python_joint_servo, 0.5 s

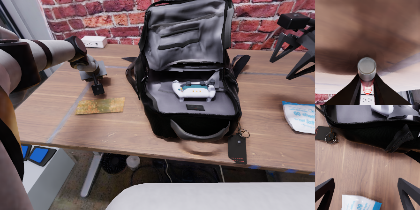R joints -61 89 -42 -112 28 12 -84, 444 -288 205, 0 40 -92, 100 -1 0, 83. L joints -69 32 -71 -43 -68 -32 -25, 662 346 13, 51 21 -84, -38 92 0, 16. Torso joints 585. Base. Camera 64 61 441, 70 0 -71, 0 -100 0
right.servo_j([-1.065, 1.547, -0.741, -1.954, 0.485, 0.211, -1.466])
right.gripper.move(0.083)
left.servo_j([-1.205, 0.558, -1.240, -0.756, -1.185, -0.550, -0.443])
left.gripper.move(0.016)
torso.move(0.585)
base.move(0.000, 0.000, 0.000)

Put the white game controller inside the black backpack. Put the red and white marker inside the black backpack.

right.servo_j([-1.060, 1.567, -0.741, -1.936, 0.489, 0.178, -1.475])
right.gripper.move(0.084)
left.gripper.move(0.007)
